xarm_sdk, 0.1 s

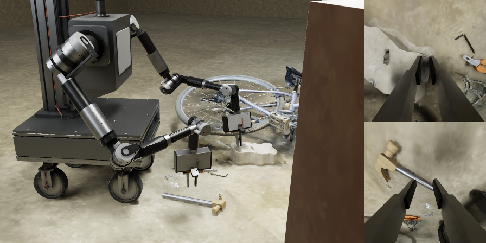R 410 -192 130, -3 10 -99, -94 -35 -1, 26. L 624 271 126, 14 -22 -97, -83 -56 0, 11. Camera 535 -1711 970, -10 93 -34, 99 11 0
right.set_servo_cartesian([409.5, -191.6, 130.4, -179.6, 6.1, -69.7])
right.set_gripper_position(271)
left.set_servo_cartesian([623.5, 270.7, 126.3, 179.9, -15.0, -55.9])
left.set_gripper_position(115)

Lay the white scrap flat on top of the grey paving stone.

right.set_servo_cartesian([410.2, -195.5, 128.9, -179.9, 6.1, -70.2])
right.set_gripper_position(277)
left.set_servo_cartesian([642.5, 301.2, 120.2, 180.0, -15.0, -55.1])
left.set_gripper_position(92)
